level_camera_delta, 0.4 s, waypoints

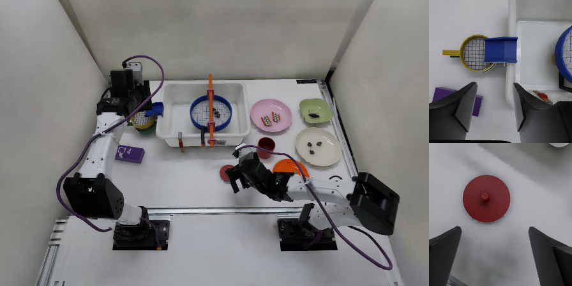R 99 890 400, -42 62 66, 83 -4 56, 86. L -266 689 596, -3 61 79, 100 -3 5, 46. Camera 959, 0 85 52, 100 0 0

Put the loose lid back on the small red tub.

R478495513500492503501 L500500500500500500501
